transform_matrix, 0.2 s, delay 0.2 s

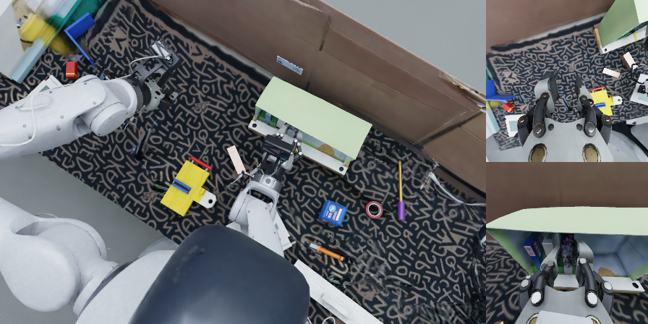R 497 57 127, 99 11 0, 11 -99 0, 19. L 399 347 217, 60 -16 -79, -26 -96 0, 28. Camera 185 14 1272, 14 9 -99, 53 -85 0
right matrix: -0.005 0.113 0.994 0.497 -0.002 -0.994 0.113 0.057 1.000 -0.002 0.005 0.127; gripper: 0.019
left matrix: 0.757 -0.264 0.597 0.399 -0.210 -0.964 -0.161 0.347 0.619 -0.004 -0.786 0.217; gripper: 0.028

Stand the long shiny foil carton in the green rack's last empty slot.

right matrix: -0.003 0.113 0.994 0.502 -0.004 -0.994 0.113 0.057 1.000 -0.004 0.004 0.125; gripper: 0.000
left matrix: 0.757 -0.263 0.597 0.399 -0.209 -0.965 -0.160 0.347 0.619 -0.003 -0.786 0.217; gripper: 0.029
